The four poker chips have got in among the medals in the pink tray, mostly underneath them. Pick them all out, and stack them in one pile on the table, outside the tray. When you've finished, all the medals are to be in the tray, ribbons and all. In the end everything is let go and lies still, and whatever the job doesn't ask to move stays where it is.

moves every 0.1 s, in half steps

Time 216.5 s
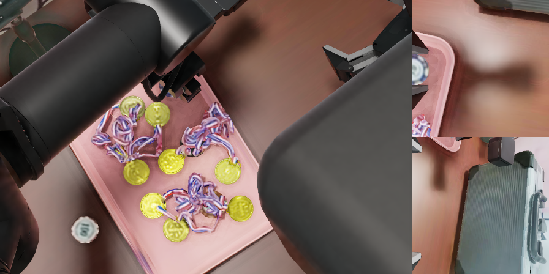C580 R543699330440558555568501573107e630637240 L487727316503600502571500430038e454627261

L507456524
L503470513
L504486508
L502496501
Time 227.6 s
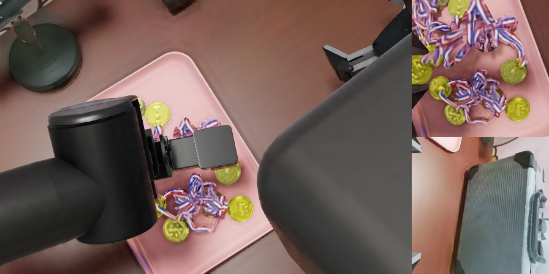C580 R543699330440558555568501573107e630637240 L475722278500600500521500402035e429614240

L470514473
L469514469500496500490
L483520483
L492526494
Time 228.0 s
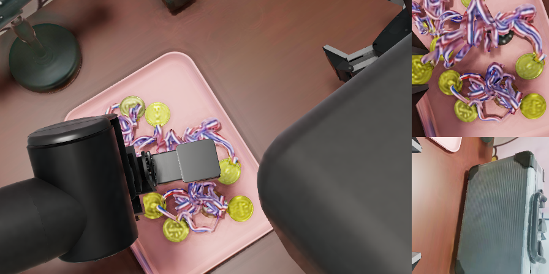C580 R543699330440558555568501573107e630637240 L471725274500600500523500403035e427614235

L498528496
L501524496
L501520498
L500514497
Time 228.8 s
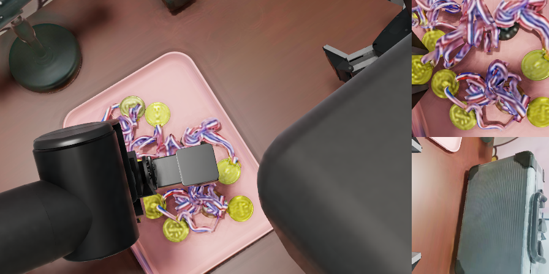C580 R543699330440558555568501573107e630637240 L471731273500600500523500403035e429617236

L500508500499500502514
L500506500499500502508
L501504498500500500506e501508496
hold
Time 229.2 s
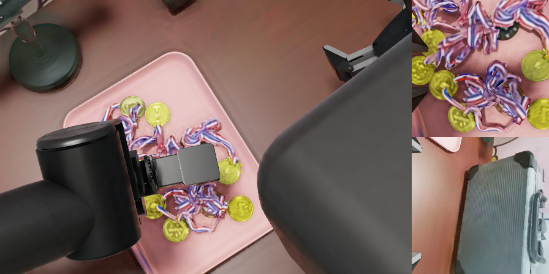C580 R543699330440558555568501573107e630637240 L471732274500600500523500403043e429618236

hold
hold
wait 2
L500480500
L500460500
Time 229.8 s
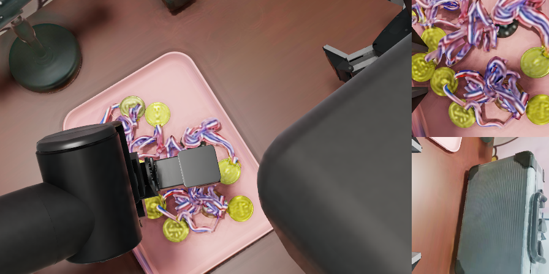C580 R543699330440558555568501573107e630637240 L471730273500600500523500403043e429618236

L508450506500496500500
L518452512500492500500
L542470519502484501500
L557490521503478500500
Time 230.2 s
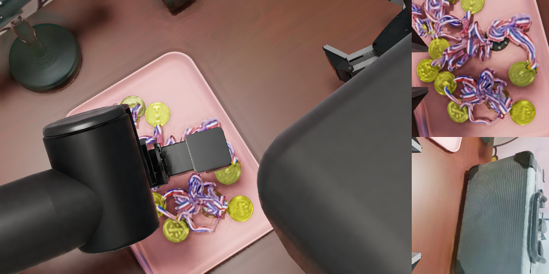C580 R543699330440558555568501573107e630637240 L476723275498600500532500405043e430619236

L577500517501478496500
L573502516500478497500
L573502519500478497500
L573504516500476497500
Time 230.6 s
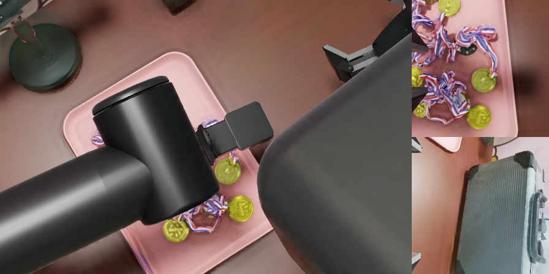C580 R543699330440558555568501573107e630637240 L488722279498600500546501411043e438632239

L548504508498486496500
L546504504498488496500
L538502511500484500500
L538498521501484498500
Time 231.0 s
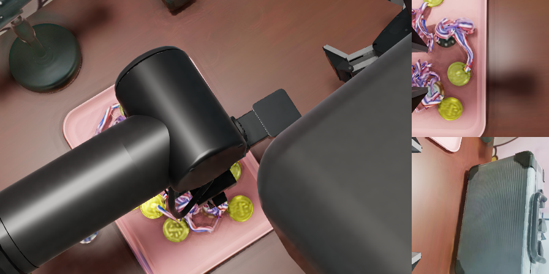C580 R543699330440558555568501573107e630637240 L498723280500600500555500416043e445638242

L520500514500490500500
L516502508500494500500
L516502508500492500500e514502514
L518502507500492500500
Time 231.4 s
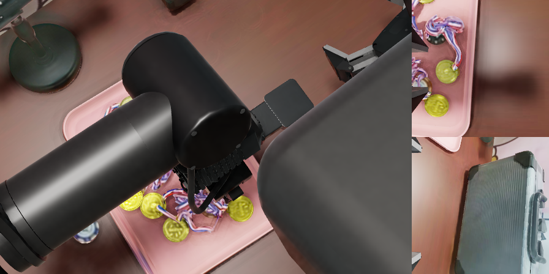C580 R543699330440558555568501573107e630637240 L501723281500600500559500419043e448639245

L511500509500494500500
L515500504500494500500
L509502502e502488517
L509502502e499482520
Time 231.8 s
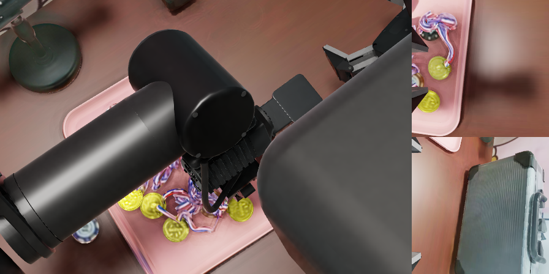C580 R543699330440558555568501573107e630637240 L505723282501600500562499421043e450639246

L501500508500496503500
L506500508
L505502504e500490513
Le495486512
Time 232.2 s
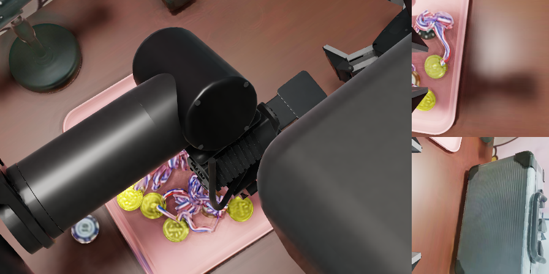C580 R543699330440558555568501573107e630637240 L506723282501600499563499422043e451638248

L492500504
L496500502
hold
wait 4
L499524502
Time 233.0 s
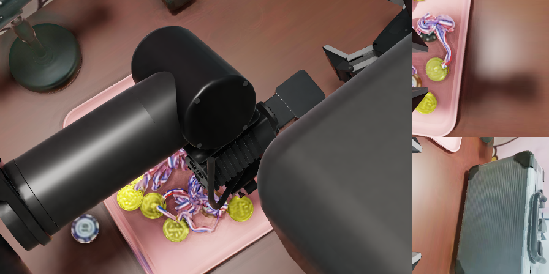C580 R543699330440558555568501573107e630637240 L505723283500600500563500422043e450637249

L499546502
L499556494
L501556493e508496512
L501534493498500499484e504492511
